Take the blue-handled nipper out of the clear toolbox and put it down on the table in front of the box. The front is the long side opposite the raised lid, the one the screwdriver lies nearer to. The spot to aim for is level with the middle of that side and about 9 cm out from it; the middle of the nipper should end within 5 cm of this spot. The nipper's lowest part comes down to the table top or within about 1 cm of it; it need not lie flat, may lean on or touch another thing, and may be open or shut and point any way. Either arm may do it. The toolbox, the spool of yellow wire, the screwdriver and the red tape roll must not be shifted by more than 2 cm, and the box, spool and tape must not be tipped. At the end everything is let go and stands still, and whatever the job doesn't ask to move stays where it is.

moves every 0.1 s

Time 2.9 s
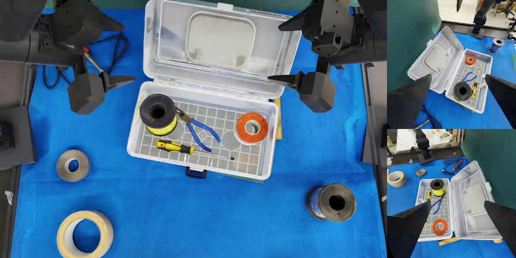C577 R535632312426565516522501597087 L476629311576562518525499403085

R503500499 L505507498501503503500
R506500498 L511514495502506506500
R512500497 L523529490504513512489
R516500496 L531539486506519516489
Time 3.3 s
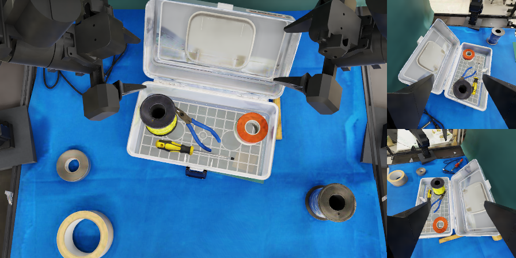C577 R538632312426565516522501598086 L482637308570571511512504401074

R519500495 L536549484507523520488
R521500494 L536551484507524521494
R520499495 L534554485508524522488
R519500496 L532557486508524522500
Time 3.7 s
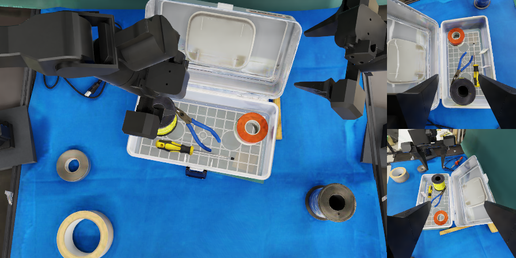C577 R546632310426565516522501597086 L496659302547588498475511404057

R514500496 L528559487508524521493
R510500497 L525560489507524521500
R505499499 L520559492507523520500
L515557494507521520500
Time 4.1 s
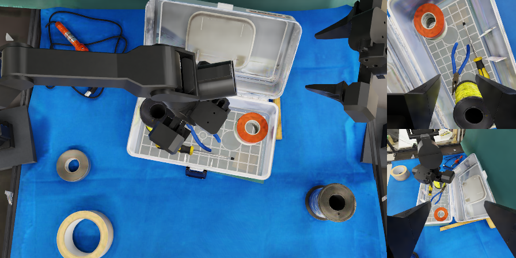C577 R549632309426565516522501598086 L505683298518598495442506418054

L510542497506515514500
L506528499504511509500
L503512500502505504500
L501503500
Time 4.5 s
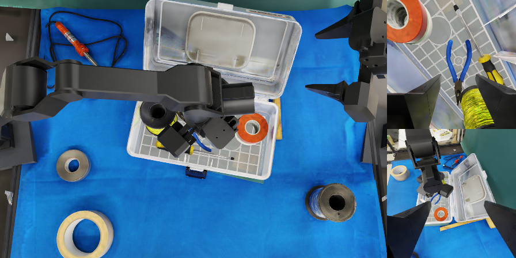C577 R550632309426565516522501597086 L506694297505600497431502428054

hold
hold
hold
L501503500
L500508500500499501500
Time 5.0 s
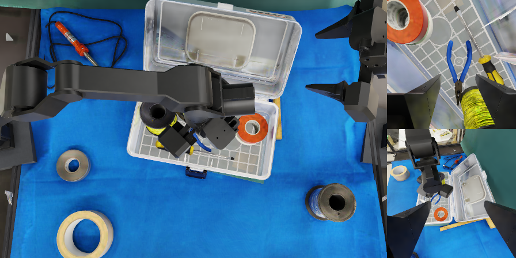C577 R550632309426565516522501597086 L507694297506600498431502427054

L499517500500497504500
L498522500500496506500
L499520500500497504500
L500516500
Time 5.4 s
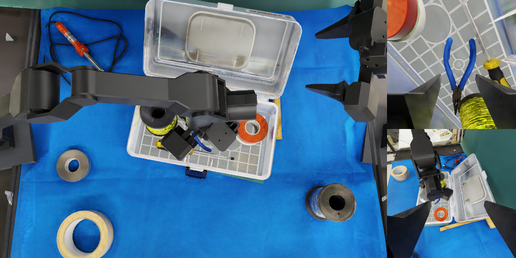C577 R550632309426565516522501597086 L506702297500600498434498425054

L501510500
L500508500
L500504500500500500460
L500502500500500500460
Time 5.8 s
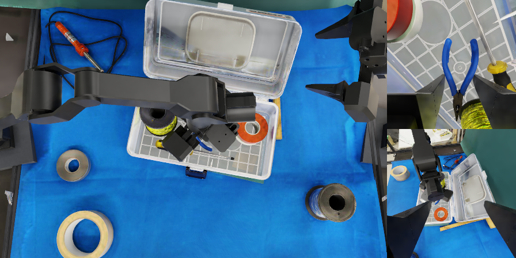C577 R550632309426565516522501597086 L506704297501600498434499425041

L500501500500500500460
L499501500500500501461
L499501500500500501461
L500501500500500500461
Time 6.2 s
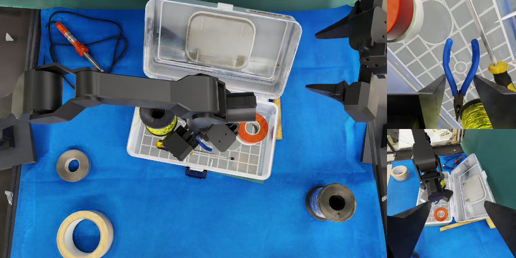C577 R550632309426565516522501597086 L506704297500600498434499425040

L499496499500501500490
L498492499501502501490
L501480500
L506470501500500499490
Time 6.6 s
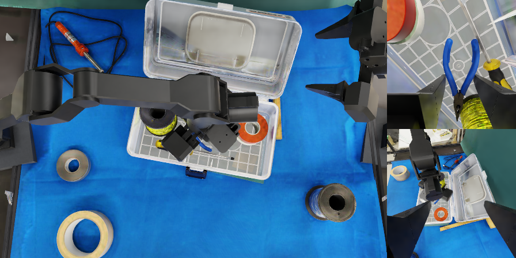C577 R550632309426565516522501597086 L507699297500600499433499425040

L507458502500500494490
L506454502500500492490
L504457501501500491490
L501462501501500492490
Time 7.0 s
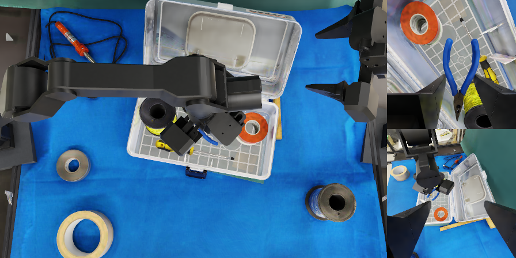C577 R550632309426565516522501597086 L509683297509600499434506425040

L499475500500500495490
L500483500
L500492500
L500496500
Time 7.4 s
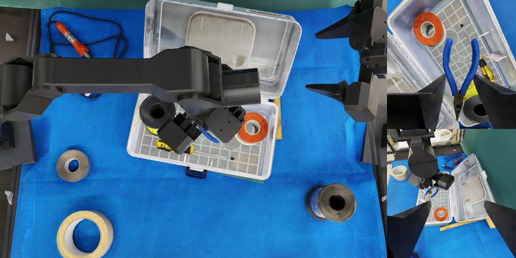C577 R550632309426565516522501597086 L509677297512599500434508425040

hold
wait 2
L500498492
L499498484
L497498465500501499490
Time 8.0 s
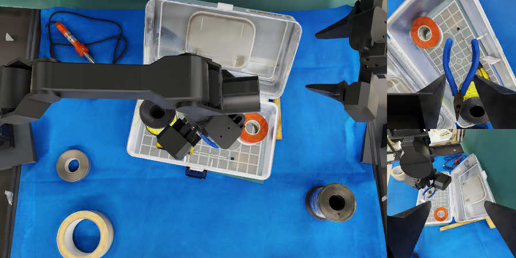C577 R550632309426565516522501597086 L508677293513599499434508426040

L496497451500501498490
L496498440499503498490
L495499437499504498490
L494505437499506499490
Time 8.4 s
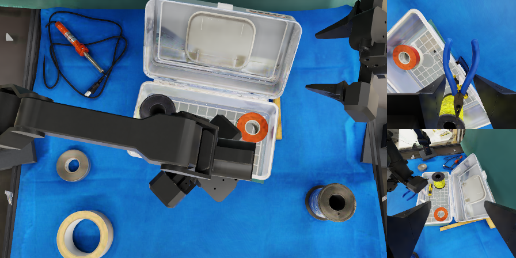C577 R550632309426565516522501597086 L507676269515599498430509429040

L495508437499507499490
L496523443499509504490
L497535449500510508490
L498547469502507509490
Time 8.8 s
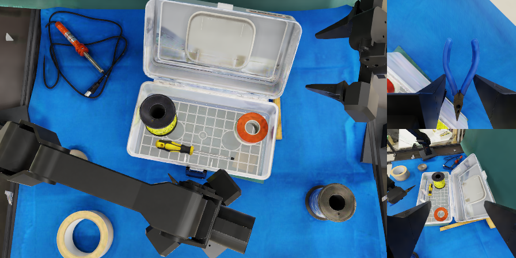C577 R550632309426565516522501597086 L505687247508600497422504437040

L499553484502505508490
L501544496502502506490
L501531498501501504490
L502517500
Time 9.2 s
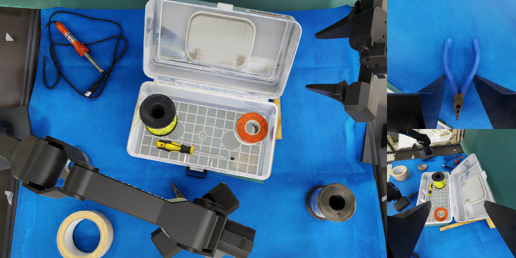C577 R550632309426565516522501597086 L505703245500600499420499440040

L501510500
L500505500500500501524
L500502500500500501524
L500500500500500500523
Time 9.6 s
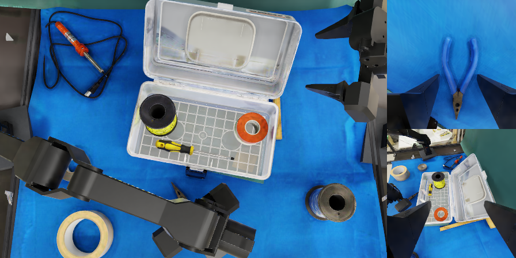C577 R550632309426565516522501597086 L505705245500600498420499440062

hold
hold
hold
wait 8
L500495500
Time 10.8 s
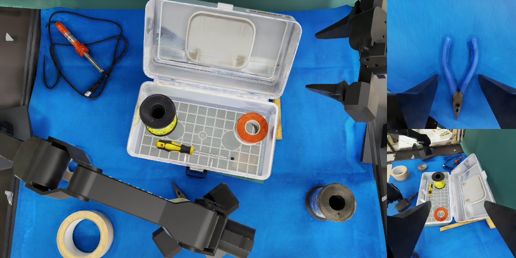C577 R550632309426565516522501597086 L505705245500600498420499440062

L500490500
L500475500499500498500
L500463500498500495500
L500457500498500493500
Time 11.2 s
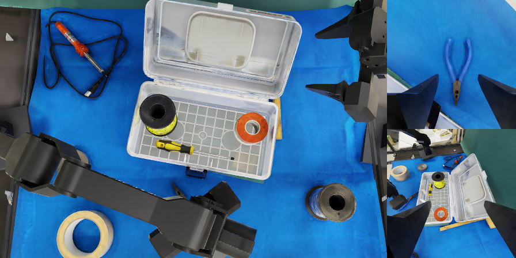C577 R550632309426565516522501597086 L505694245504600497420501440062

L499458500497500493500
L499471501498500495500
L499481500
L500492500
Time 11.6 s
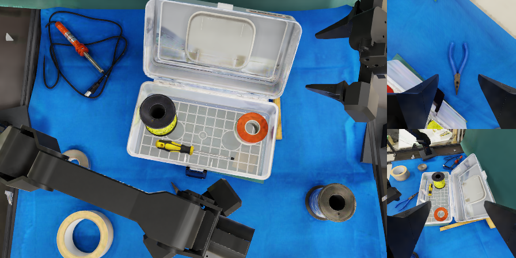C577 R550632309426565516522501597086 L505683245510599495420505440062

L500497501
hold
hold
hold
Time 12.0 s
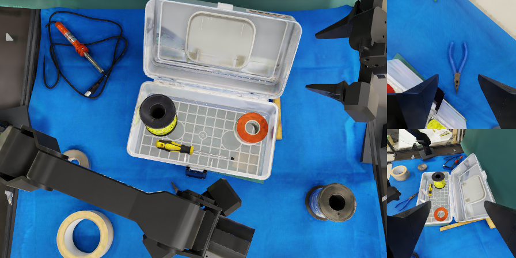C577 R550632309426565516522501597086 L505683245510599495420505440062

hold
hold
hold
hold
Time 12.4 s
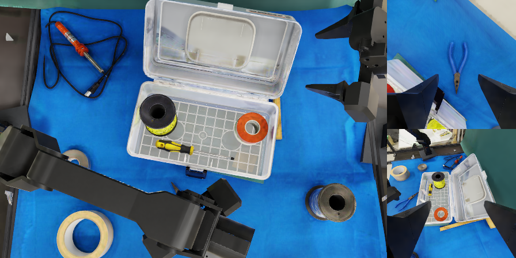C577 R550632309426565516522501597086 L505683245510599495420505440062

hold
hold
hold
hold
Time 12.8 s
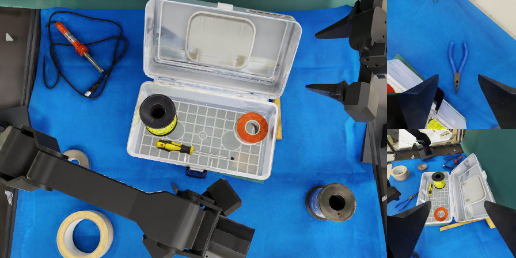C577 R550632309426565516522501597086 L505683245510599495420505440062

done
